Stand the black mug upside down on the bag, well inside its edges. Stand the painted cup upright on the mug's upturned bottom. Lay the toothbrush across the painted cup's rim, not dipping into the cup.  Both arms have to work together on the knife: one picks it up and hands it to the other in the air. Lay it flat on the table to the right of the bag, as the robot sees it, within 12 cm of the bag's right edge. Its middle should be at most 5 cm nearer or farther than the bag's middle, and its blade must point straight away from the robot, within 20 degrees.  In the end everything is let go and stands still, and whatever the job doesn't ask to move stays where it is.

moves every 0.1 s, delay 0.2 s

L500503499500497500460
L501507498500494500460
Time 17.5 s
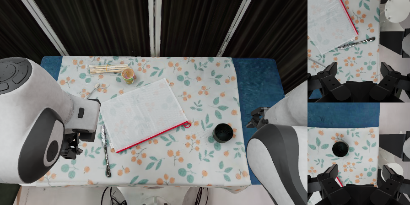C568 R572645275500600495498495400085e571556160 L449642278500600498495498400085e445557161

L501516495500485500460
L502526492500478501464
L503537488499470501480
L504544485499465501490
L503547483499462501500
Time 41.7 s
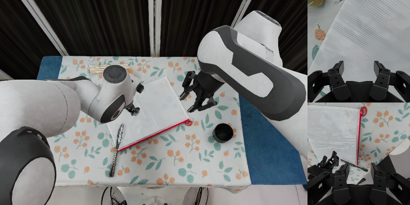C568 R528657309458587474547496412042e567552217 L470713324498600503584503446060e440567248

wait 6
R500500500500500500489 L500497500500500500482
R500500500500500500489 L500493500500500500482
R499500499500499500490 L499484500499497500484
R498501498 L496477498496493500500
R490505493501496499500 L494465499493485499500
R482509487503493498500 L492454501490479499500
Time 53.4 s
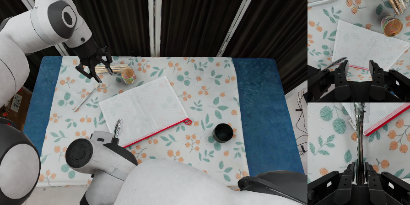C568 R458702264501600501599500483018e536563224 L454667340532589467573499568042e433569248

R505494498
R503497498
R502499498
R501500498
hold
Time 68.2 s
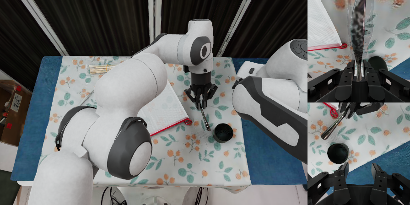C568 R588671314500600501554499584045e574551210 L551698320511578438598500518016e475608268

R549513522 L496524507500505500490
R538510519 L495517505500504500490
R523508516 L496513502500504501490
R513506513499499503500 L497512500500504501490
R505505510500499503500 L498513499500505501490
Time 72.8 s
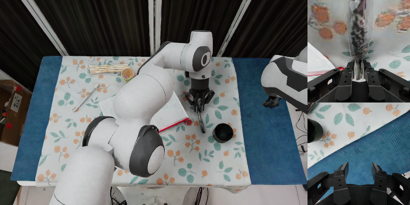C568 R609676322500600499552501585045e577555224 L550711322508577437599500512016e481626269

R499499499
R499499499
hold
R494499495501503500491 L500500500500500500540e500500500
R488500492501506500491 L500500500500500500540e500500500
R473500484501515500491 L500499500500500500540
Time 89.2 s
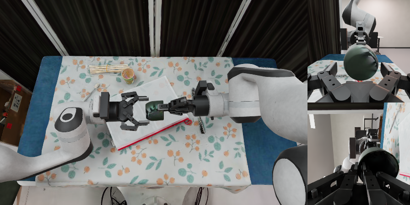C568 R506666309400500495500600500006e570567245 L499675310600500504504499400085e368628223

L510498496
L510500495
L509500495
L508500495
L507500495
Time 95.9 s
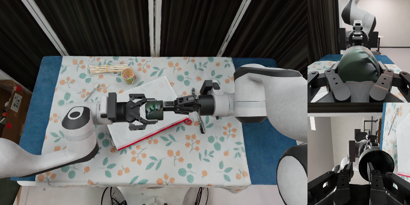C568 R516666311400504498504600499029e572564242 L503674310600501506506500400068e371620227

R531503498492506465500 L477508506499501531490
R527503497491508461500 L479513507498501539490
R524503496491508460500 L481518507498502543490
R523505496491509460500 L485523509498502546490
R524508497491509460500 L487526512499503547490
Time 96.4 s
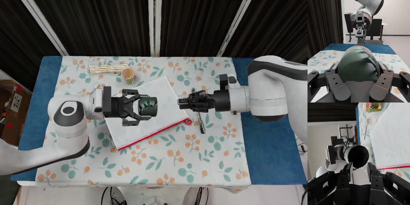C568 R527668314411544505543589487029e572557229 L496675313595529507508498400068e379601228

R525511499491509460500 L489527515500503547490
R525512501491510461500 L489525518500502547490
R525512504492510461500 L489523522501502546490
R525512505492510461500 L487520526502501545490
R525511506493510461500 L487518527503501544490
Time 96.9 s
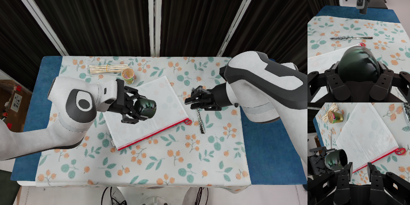C568 R536671315440580506576559472029e569552216 L493684314574567501506496400068e400575233

R525510508494510461500 L489514528504501543490
R523508509495509465500 L491511526504501542490
R520506511496508468500 L494509524504501540490
R515504512497506476500 L497509521503501535490
R511505512497504482500 L499510518503501531490
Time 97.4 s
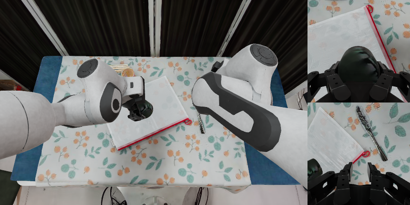C568 R545674315485599501590514458029e567551214 L489695318531595498506496400068e430562238

R507506511498502490500 L500512516503501523490
R504507511498501494500 L501514515503501516490
R503507510499500496500 L503513515503502509490
R503506509499500496500 L504513515502502504490
R502505509499500496500 L506511515
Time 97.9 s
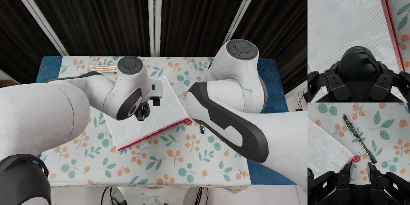C568 R547674316497600500589503455029e567552215 L487701319501600499506498400068e443563241

R502505509499500496500 L508508516
R502505509499500497500 L510504516
R502505509499500497500 L511502516503501500490
R501505508499500497500 L511500515503501501490
R502505508499500497500 L511500515503501501490
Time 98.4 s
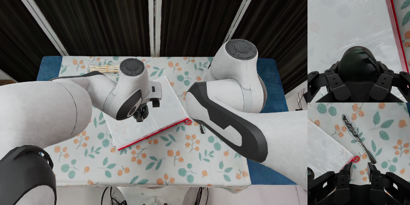C568 R547674316498600501589502455029e567552215 L486704319501600497506497400068e444564243

R502505508499500497500 L511499515503501501490
R502505508499500497500 L511500515503502501490
R502505508499500497500 L510500515503502501490
R502505508499500497500 L510500514503502501490
R501505508 L510500514503501500490
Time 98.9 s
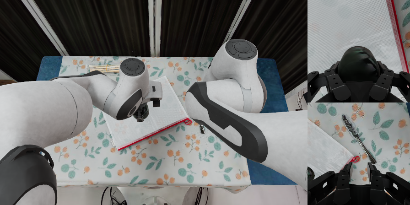C568 R548675317499600500589502454029e566552216 L486703319500600498507498400068e444564243

R500504507 L510500514503501500490
R500502504 L510500514503501500490
R500501502 L510500514503501500490
L510500514503502500490
L510500513
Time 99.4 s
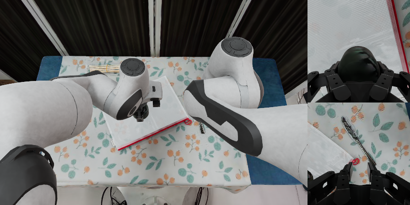C568 R548676318500600500589500454029e566553218 L486703320500600498506498400068e444564244

L508501510
L505501507
L503501505
L503501505
L503500505
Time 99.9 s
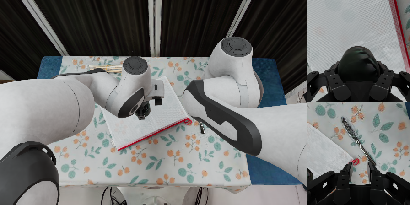C568 R548676319500600500589499454029e566553219 L487703322500600499506499400068e444565245

L503500505
L503500505
L503500505
L503500505
L503500504
L503501503
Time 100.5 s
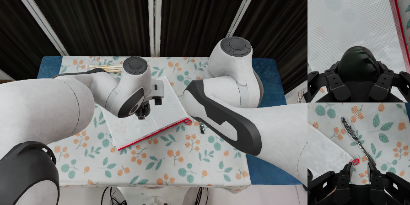C568 R548676319500600500589499454029e566553219 L488703322500600500505500400068e444565245

L502501502
hold
hold
hold
hold
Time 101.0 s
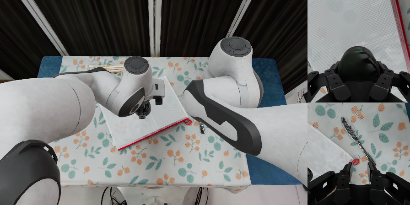C568 R548676319500600500589499454029e566553219 L488703323500600500505500400068e444566245

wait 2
L501503499
L500506499
L500507499
L500509499
L500509500
L500509500
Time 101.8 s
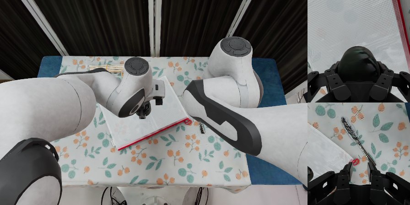C568 R548676319500600500589499454029e566553219 L488705323500600500505500400068e444566247

L500508500
L501507501
L501507501
L500507501
L500507501
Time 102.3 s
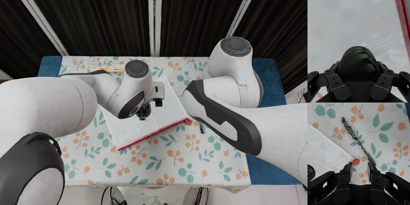C568 R548676319500600500589499454029e566553218 L488708323500600500505500400068e444568248

L500500500
hold
hold
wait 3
L500500500500500500517
L500500500500500500517
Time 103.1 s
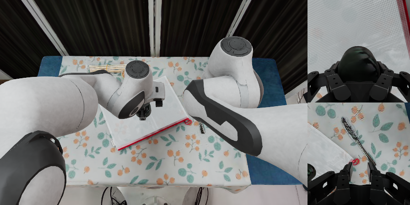C568 R548676319500600500589499454029e566553218 L488709323500600500505500400068e444568248

L500500500500500500517
L500500500500500500511
hold
hold
hold
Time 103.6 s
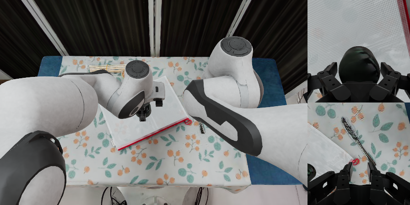C568 R548676318500600500589499454029e566553218 L488708323500600501505501400085e444567248

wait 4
L500500499
L500499499
L500491499
L500484499
L499470499
L498457499
L493444503
L487437507
L480437519
L475441529
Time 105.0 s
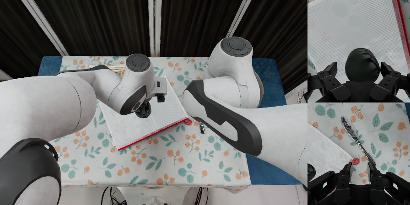C568 R548676318500600500589499454029e566553218 L489696327501600501506501400085e444565244

L470452543
L469463553
L470478559497501498500
L472493564497501497500e490530538
L477513560496501497500e491537545
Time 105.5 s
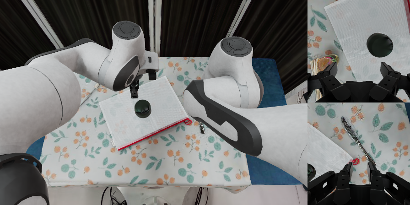C568 R548676318500600500589499454029e566553218 L478680342497600503506504400085e442564243

L482527554496502497500
L493535538496502498500
L499535527497503499500
L503526515498503500500
L504516509499503500500
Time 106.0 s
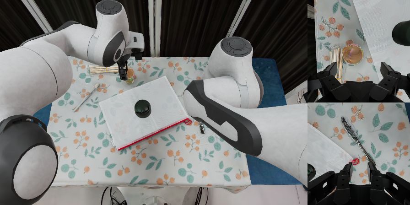C568 R548676318500600500589499454029e566553218 L470690360500600500508500400085e438574255

L503505506
L502498505
L501494505501503501500
L501494504501503501500
L501494504
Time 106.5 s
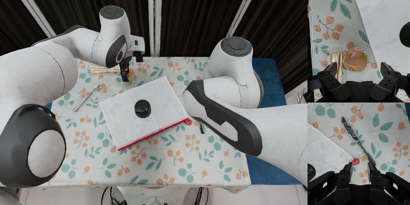C568 R548676318500600500589499454029e566553218 L470694361501600499507499400085e438579259

L501495503
L500495503
L500495503
L500495503
L501495503
L501495503
L501496502
L500497501
L499498499
L499498499
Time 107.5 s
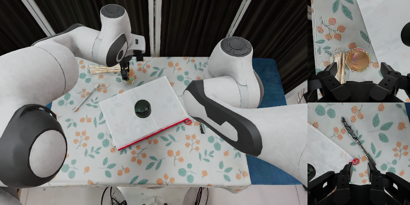C568 R548676318500600500589499454029e566553218 L471693362500600500506500400085e439579259

L498499498
L499499498
L499499498
L499499498
L499499498
L499499498
L499499498
L499499498
L499499499
L499498499
L499498499
L499498500
L499501500
L499503500
L499510500
L499517500
L500516501
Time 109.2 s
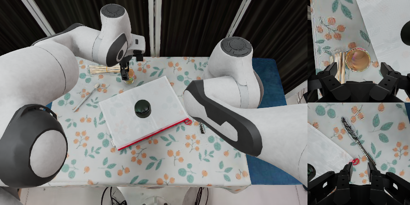C568 R548676318500600500589499454029e566553218 L470693362500600500505500400085e439579259

L501519501
L502518503
L503517504
L503515505
L503514505
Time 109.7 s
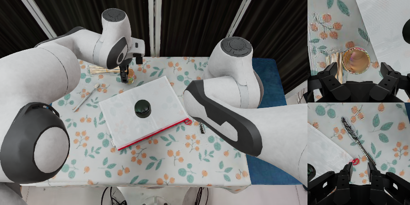C568 R548676318500600500589499454029e566553218 L469699361499600498504498400085e439581261

L503513505
L503512505502498499500
L503511505502498499500
L503509505502498499500
L503507505502498499500
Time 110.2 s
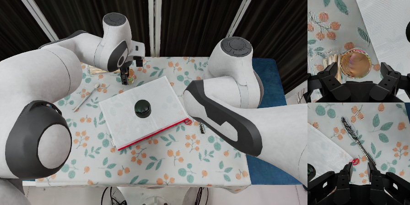C568 R548676318500600500589499454029e566553218 L469702361499600498504498400085e439583262

L503505505502498499500
L503504505502498499500
L503503505502498499500
L503503504
L502503503
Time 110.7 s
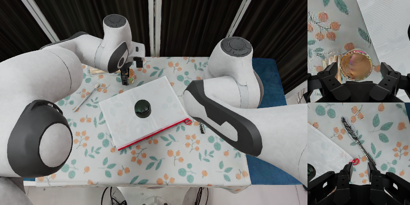C568 R548676318500600500589499454029e566553218 L470703362499600499504499400085e439583262

L501502502
hold
hold
hold
hold
